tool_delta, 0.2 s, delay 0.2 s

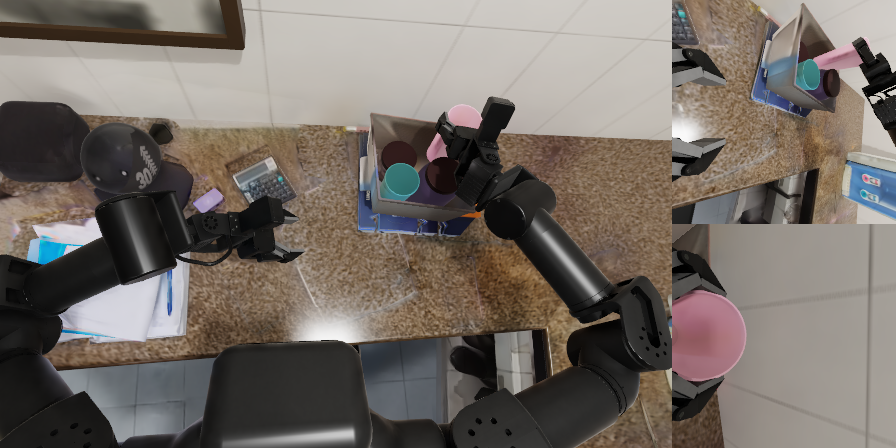R 366 726 463, 13 46 88, 99 0 -15, 80. L -3 750 189, 75 64 16, 21 0 -98, 60. Camera 992, 10 96 28, 99 -11 0

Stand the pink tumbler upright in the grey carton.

R463500517500499500482 L500500500500500500499
